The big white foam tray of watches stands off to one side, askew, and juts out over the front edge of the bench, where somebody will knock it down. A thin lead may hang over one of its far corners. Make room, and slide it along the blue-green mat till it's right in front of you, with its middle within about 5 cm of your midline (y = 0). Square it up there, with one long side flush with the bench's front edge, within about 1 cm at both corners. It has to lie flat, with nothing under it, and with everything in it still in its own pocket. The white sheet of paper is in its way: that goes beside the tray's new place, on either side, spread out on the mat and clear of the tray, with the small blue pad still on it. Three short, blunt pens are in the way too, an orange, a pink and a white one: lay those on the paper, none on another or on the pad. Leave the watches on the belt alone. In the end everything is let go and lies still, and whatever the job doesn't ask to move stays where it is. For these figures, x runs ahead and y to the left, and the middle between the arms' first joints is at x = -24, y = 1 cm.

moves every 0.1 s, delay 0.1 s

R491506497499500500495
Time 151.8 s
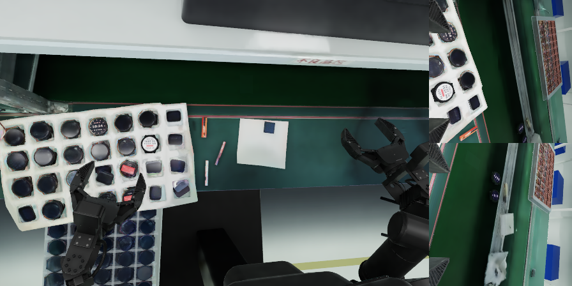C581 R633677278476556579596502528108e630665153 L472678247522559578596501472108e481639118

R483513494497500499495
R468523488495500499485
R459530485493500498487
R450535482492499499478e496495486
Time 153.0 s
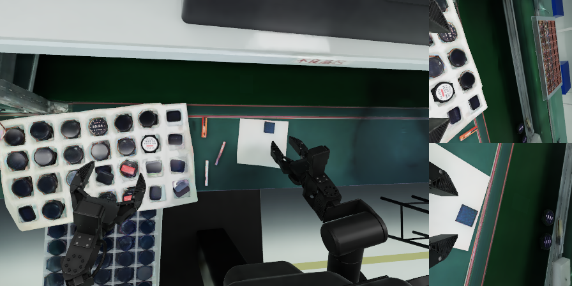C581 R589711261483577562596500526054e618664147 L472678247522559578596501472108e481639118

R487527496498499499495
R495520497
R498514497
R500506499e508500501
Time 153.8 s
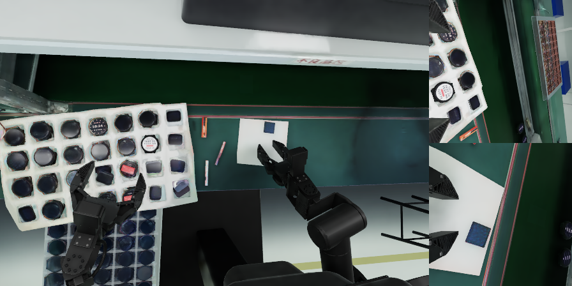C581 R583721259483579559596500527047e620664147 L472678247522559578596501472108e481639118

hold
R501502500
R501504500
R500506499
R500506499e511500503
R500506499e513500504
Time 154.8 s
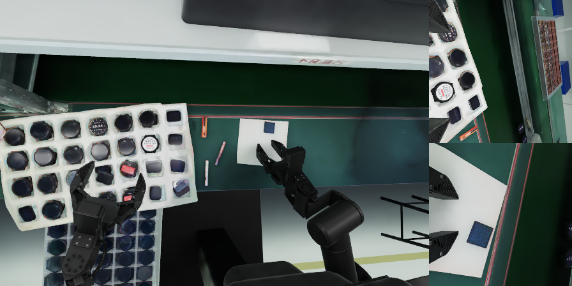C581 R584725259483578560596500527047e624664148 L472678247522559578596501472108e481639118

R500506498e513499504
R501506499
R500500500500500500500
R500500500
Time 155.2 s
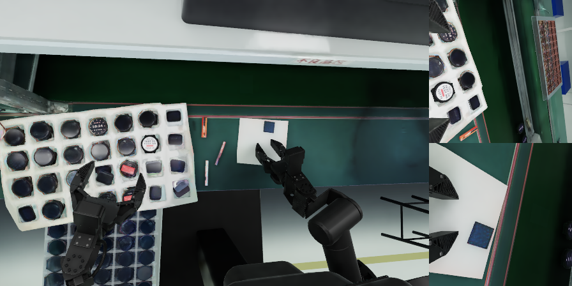C581 R583725260482578560596501527047e627664149 L472678247522559578596501472108e481639118

hold
hold
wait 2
R505502499
R510502499
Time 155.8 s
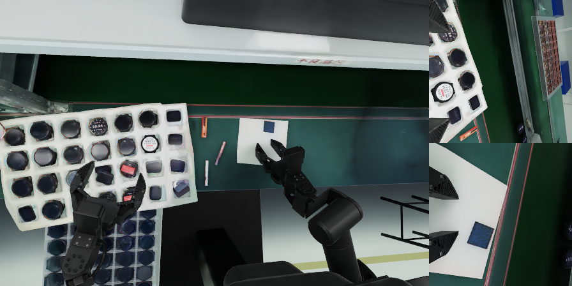C581 R583725260482578560596501527047e627664149 L472678247522559578596501472108e481639118

R521502498
R529502497e524490495
R540503497e529486493
R547503497
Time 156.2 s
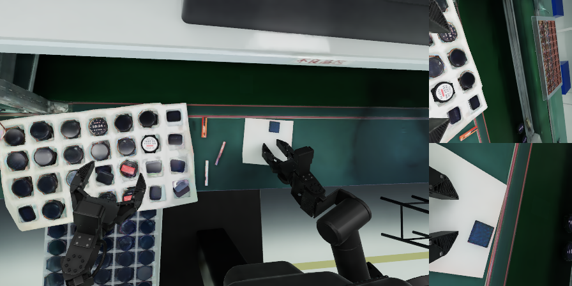C581 R590725260481577560596502527047e633661148 L472678247522559578596501472108e481639118

R552503495
R554503495
R555503495
R554503495
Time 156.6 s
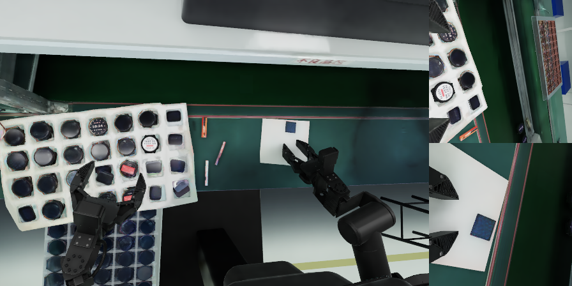C581 R609725260481577561596502527047e643655144 L472678247522559578596501472108e481639118

R553503494
R554503494
R554503494
R554503495
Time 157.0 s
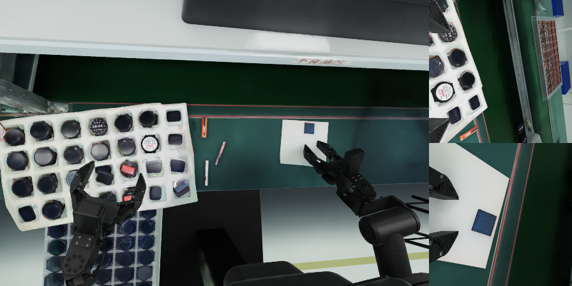C581 R629725259481577561596502528047e650648142 L472678247522559578596501472108e481639118

R553503495
R554504494e508490497
R552504494e507492498
R550504494
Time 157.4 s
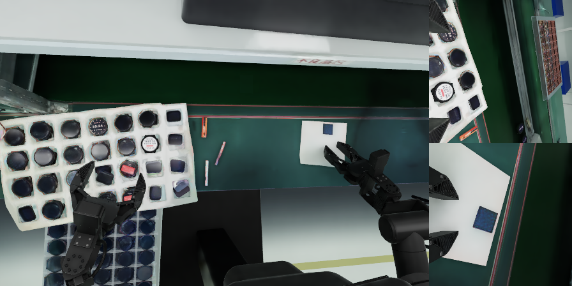C581 R648725258481577561596502528047e655643141 L472678247522559578596501472108e481639118

R544504494
R537504495
R525504495
R517504495
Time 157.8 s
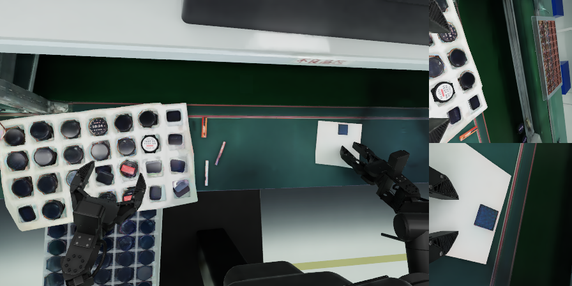C581 R663725258482577561596501528047e658641141 L472678247522559578596501472108e481639118

R509497495
R505491496
R501493498
R499496501
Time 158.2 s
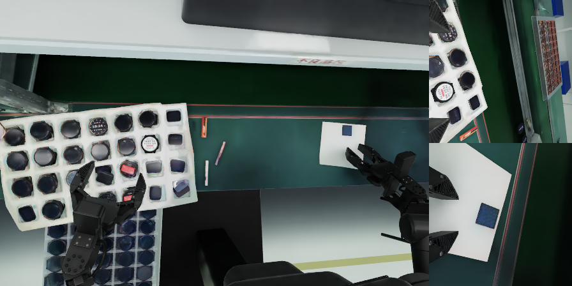C581 R667724257483578560596501526047e659639141 L472678247522559578596501472108e481639118

hold
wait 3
R496487500
R494475500
R475475503
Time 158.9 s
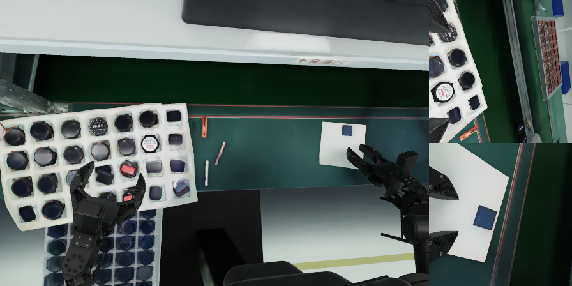C581 R666720256482578560596501527047e659639141 L472678247522559578596501472108e481639118

R456482504500502499500
R436491506
R430497508500501501500
R427500508500501502500
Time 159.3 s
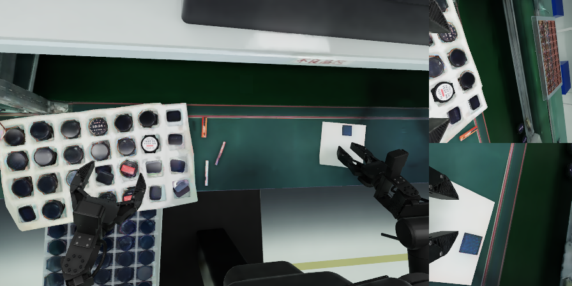C581 R649715257486579559597499524047e654642140 L472678247522559578596501472108e481639118

R426499509501501502500e467536513
R426499509501502501495e462537516
R425499510500502502495
R425498510500501502495
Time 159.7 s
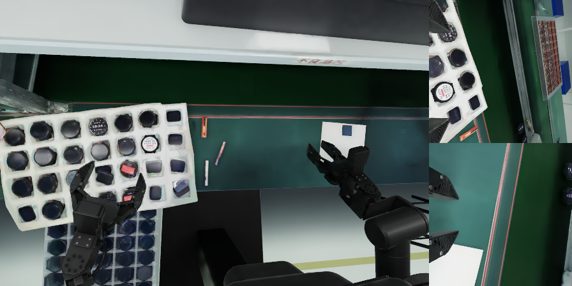C581 R622716259488580559598499521045e642655144 L472678247522559578596501472108e481639118

R426498511
R424498510501501502500
R425499509500501502500
R424500508499501502500e456516524
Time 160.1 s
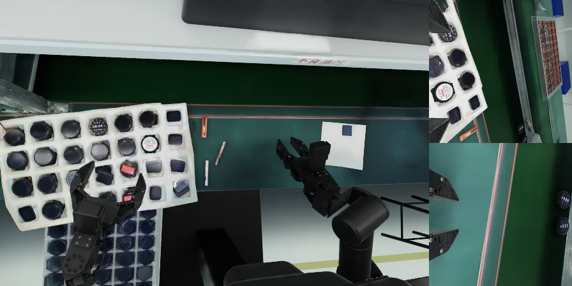C581 R594716262490580559598499518041e625665152 L472678247522559578596501472108e481639118

R426500508e459512524
R426500508500501501500
R426499507500502502500
R426500507499501502494
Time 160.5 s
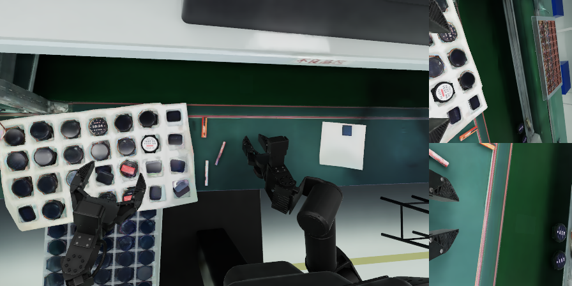C581 R566717264492581558599500514041e609670162 L472678247522559578596501472108e481639118

R430501508499501500494e494507553
R438500509500500499495
R447501508501499499500
R462499506
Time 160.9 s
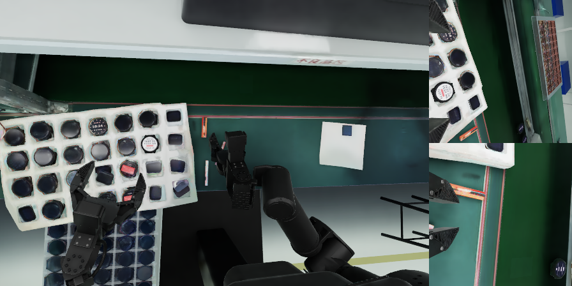C581 R540718266493582557599501511036e606673179 L472678247522559578596501472108e481639118

R475498504e498498528
R489498503
R497499502
hold
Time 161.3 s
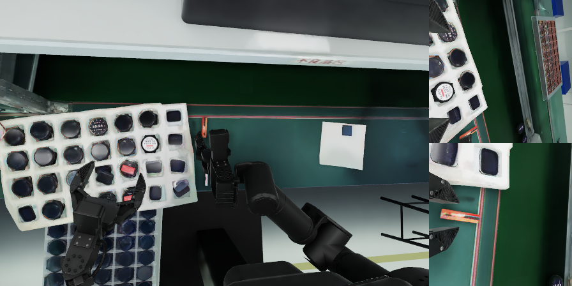C581 R532718267492581558599501512035e604672188 L472678247522559578596501472108e481639118

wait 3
R498505505500501499495
R496510509499502499495
R494512512499501500494
R495513514
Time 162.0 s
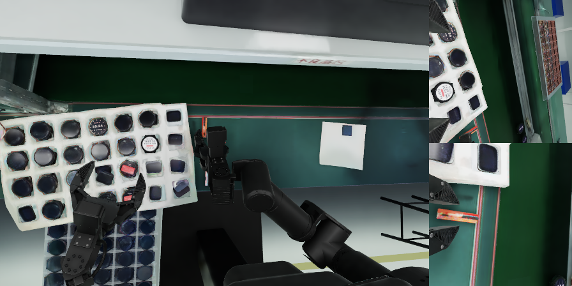C581 R531721269494582557599500511031e604672191 L472678247522559578596501472108e481639118

R497510510
R498506506e506498514
R497503503501500501477e508498514
R501502504501500499477
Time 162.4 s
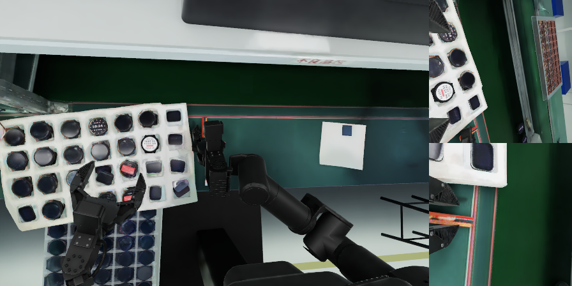C581 R530724273494582557599501510026e604671195 L472678247522559578596501472108e481639118

R500501501500500500483
hold
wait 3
R500491499
R502482499
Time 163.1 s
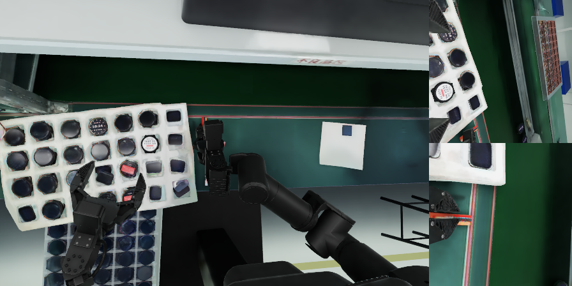C581 R530724273494582557599500510010e606671197 L472678247522559578596501472108e481639118

R519478498
R536479495500501500491
R555489492500503499491
R562496490501503500491e553498482
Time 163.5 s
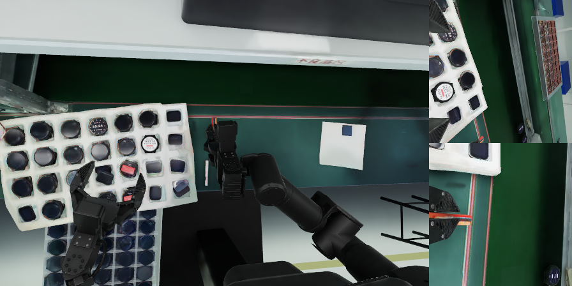C581 R539716272494582557600501509010e613671195 L472678247522559578596501472108e481639118

R568501489500503499491e557494477
R568500489500503499491
R567499489
R568500488500503499491
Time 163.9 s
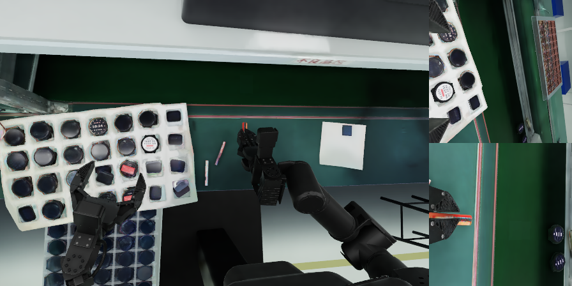C581 R565716268496582557600501506010e635668186 L472678247522559578596501472108e481639118

R568500489500503499491e545477465
R567500487500503499491e543472463
R569500487500504499491
R569501487499503499491
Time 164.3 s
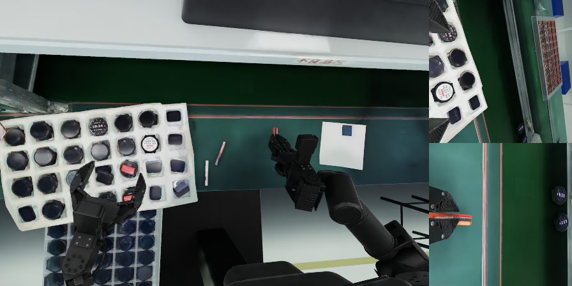C581 R591715264498581558600502502009e654657174 L472678247522559578596501472108e481639118

R569501487499503498491
R569500487500503498491e537448473
R568501485e530447473
R569501484499503498491
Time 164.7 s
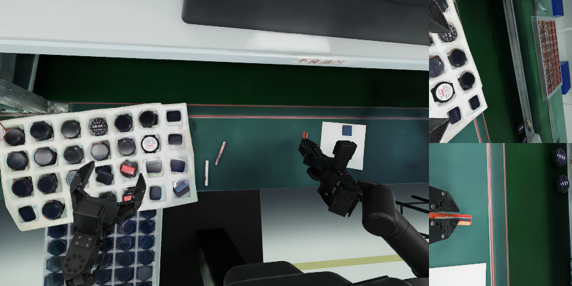C581 R618715260499581558600502498009e671638164 L472678247522559578596501472108e481639118

R570501485499503498491
R569502484498503498491
R567504485498503498492
R562505486499503499492e492486471
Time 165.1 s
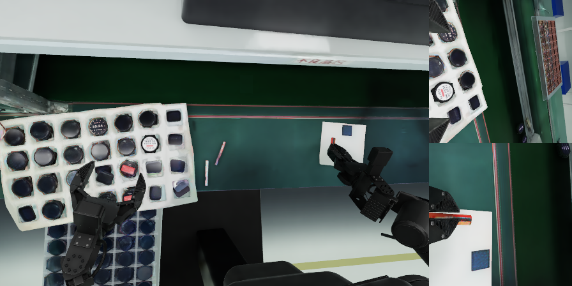C581 R643714256501581558600502495009e677621155 L472678247522559578596501472108e481639118

R545515489499503499492e492499482
R530523493500503499492
R512520497
R504514498
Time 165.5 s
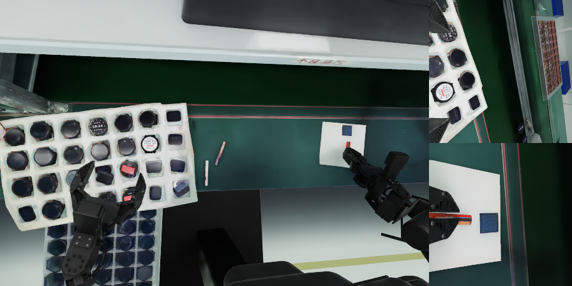C581 R659720253504581558600501493009e675619149 L472678247522559578596501472108e481639118

R500507500500500500514
R500503500500500500514
R500501501500500500512
R500500501500500500505
